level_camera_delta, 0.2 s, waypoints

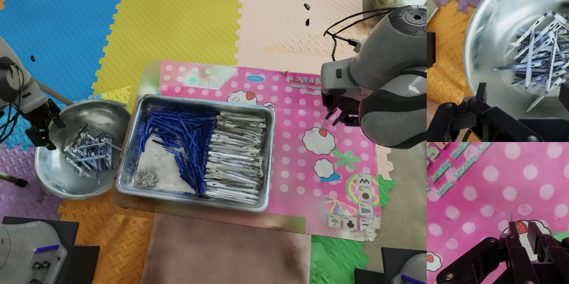R 290 657 317, 2 100 2, 61 0 -79, 20. L -527 764 316, 5 94 -34, -8 34 94, 89. Camera 984, -4 93 36, 100 5 0

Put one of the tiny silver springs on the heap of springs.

R494532507498497503501 L500500500
